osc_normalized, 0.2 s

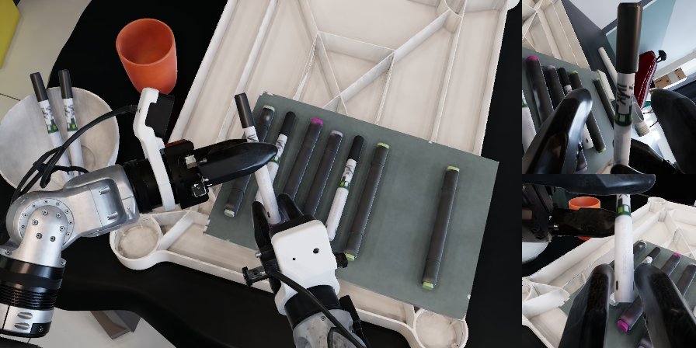R 304 84 130, 61 77 -20, 78 -62 0, 13. L 339 125 160, 81 -58 -8, -28 -50 82, 41. Camera 92 -40 733, 36 23 -90, 54 -84 0

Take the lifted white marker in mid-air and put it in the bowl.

[0.000, 0.002, -0.003, 0.000, 0.000, 0.000, 1.00, 0.000, 0.000, 0.000, 0.000, 0.000, 0.000, -0.22]
